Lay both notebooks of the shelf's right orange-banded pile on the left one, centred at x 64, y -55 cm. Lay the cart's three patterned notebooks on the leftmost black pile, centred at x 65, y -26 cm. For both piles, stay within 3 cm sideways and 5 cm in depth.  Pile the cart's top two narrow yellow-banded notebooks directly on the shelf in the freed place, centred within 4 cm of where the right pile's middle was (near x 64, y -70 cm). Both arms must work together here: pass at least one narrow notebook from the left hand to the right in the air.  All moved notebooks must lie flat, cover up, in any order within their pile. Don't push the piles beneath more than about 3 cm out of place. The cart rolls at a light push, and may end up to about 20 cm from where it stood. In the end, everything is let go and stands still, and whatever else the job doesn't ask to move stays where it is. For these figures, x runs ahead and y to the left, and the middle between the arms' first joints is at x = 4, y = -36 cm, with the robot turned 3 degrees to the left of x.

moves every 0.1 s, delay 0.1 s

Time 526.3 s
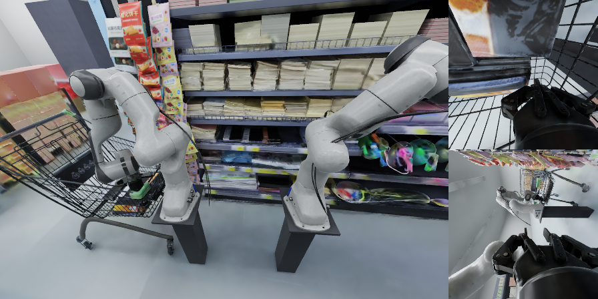C536 R600625426402500478500600500048e646531371 L371705396518592465593473476001e383536417

L502506499
L502507500
L499506500
L496505500
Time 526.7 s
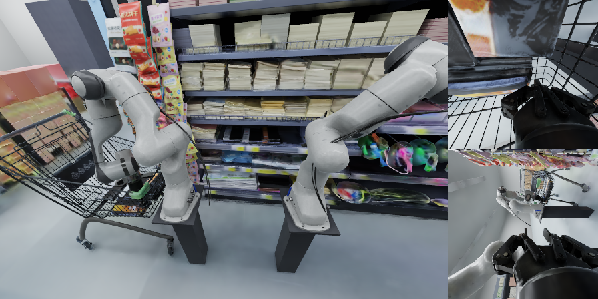C536 R600625426402500478500600500048e646531371 L371706396517592465593474476001e383537418

L494504500
L494504500
L494504500
L495504499
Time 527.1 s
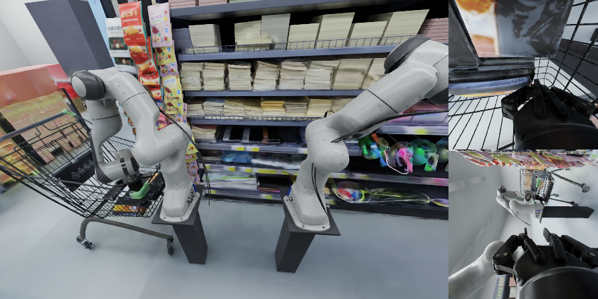C536 R600625426402500478500600500048e646531371 L369706396516592465594475476001e383537418

L494505499
L493505499
L492505499
L493505499
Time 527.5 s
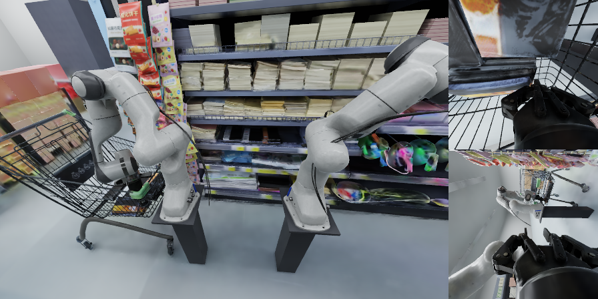C536 R600625426402500478500600500048e646531371 L367706397515592465594475475001e382537418

L495505499
L497505499
L498505498
L499505499
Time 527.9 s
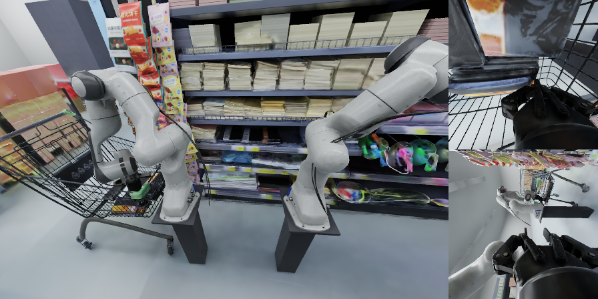C536 R600625426402500478500600500048e646531371 L367706396515592464594475476001e382537418

L500505499
L500504500
L501504501
L501503501
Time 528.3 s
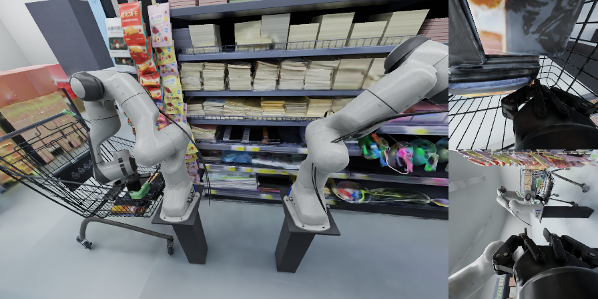C536 R600625426402500478500600500048e646532371 L366706396517592464594474477001e382537417

L501503501
L501503501
L501503501
L501503501
L500503501
L500503501
L500503501
L499503502
L497503502
L495503502
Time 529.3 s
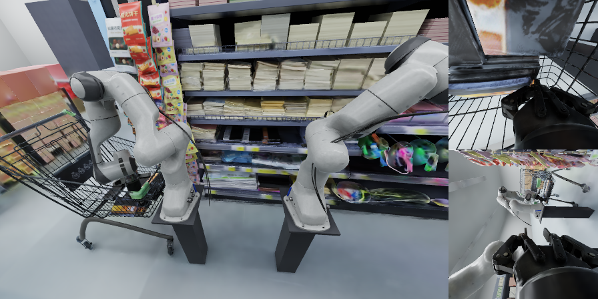C536 R600625426402500478500600500048e646532371 L366707396517592464594474477001e381538417

L493503502
L491503503
L491503503
L491503504
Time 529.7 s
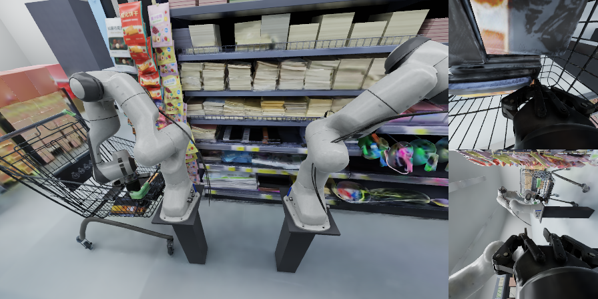C536 R600625426402500478500600500048e646532371 L365707396517592464594473477001e381538416

L491504504
L491504504
L491504504
L492501503
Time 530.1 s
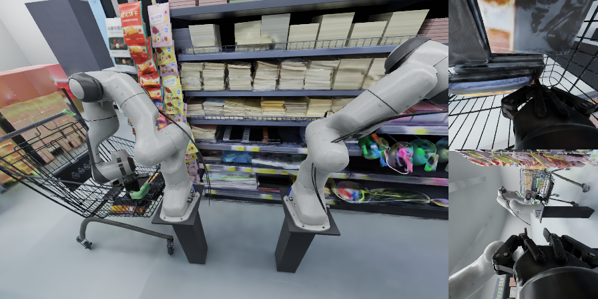C536 R600625426402500478500600500048e646532371 L363707396517592464594473477001e381538416

L494498502
L494495501
L493493500
L492493501
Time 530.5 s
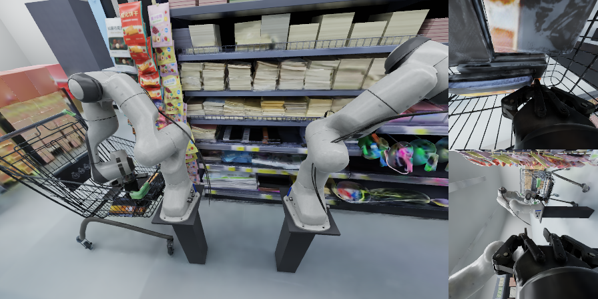C536 R600625426402500478500600500048e646532371 L362706396517592464594473477001e380538415

L491494501
L492494501
L493494501
L495495500
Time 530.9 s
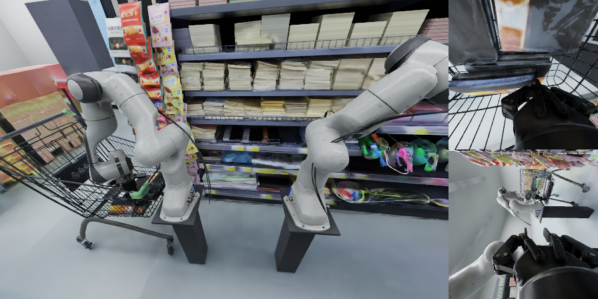C536 R600625426402500478500600500048e646532371 L359706397516592465594474477001e380538415

L496495500
L496496500
L496496500
L496496500
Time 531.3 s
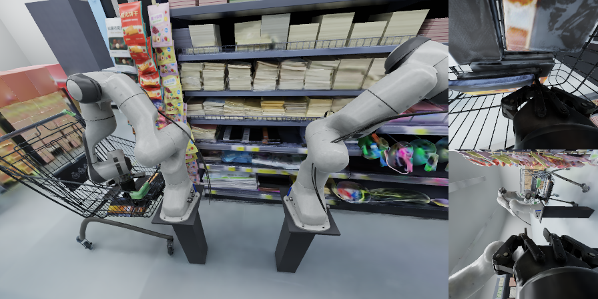C536 R600625426402500478500600500048e646532371 L357706397516592465594474477001e380538414

L496497500
L496497500
L495497500
L497497500
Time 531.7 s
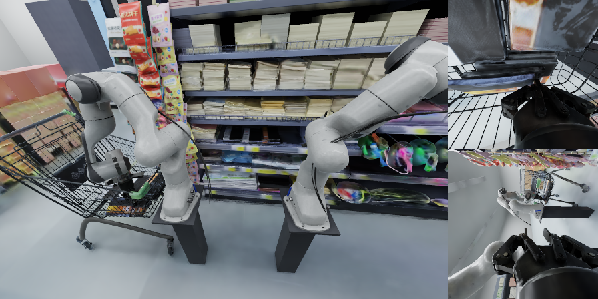C536 R600625426402500478500600500048e646532371 L355706397516592465594474477001e379538414

L499497499
L501497499
L502497499
L502497499
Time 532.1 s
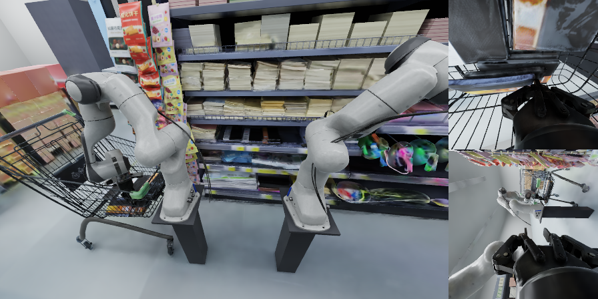C536 R600625426402500478500600500048e646532371 L354706398517592465594474476001e379538414

L502497499
L502497499
L502497499
L502497499
L502497499
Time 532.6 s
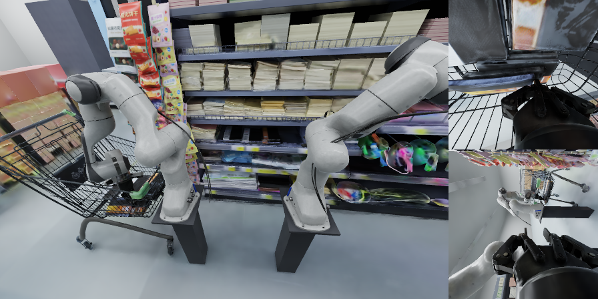C536 R600625426402500478500600500048e646532371 L354706397517592464593474476001e379538413

L501497500
L501497500
L501497500
L501491498
L500484496
L494480492500500499514
L487478489500501497507
L474483491498504494513
